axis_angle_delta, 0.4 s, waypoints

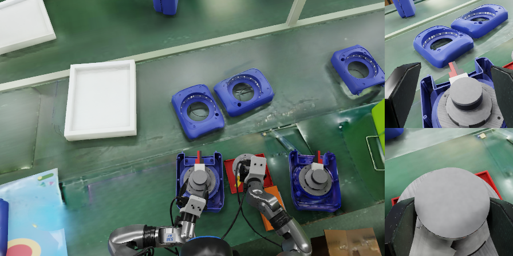R 374 -194 102, 79 -11 -61, -17 -98 -5, 52. L 295 9 187, 95 -28 -16, -31 -92 -24, 60. Camera 47 34 1167, 42 -2 -91, -6 -100 0

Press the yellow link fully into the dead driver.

right position: -0.3 -0.2 -1.7; rotation: -0.86 -0.18 -0.47 2.5; gripper: 1.1
left position: 0.0 0.0 0.1; rotation: 0.01 -0.39 0.92 0.9; gripper: 6.0
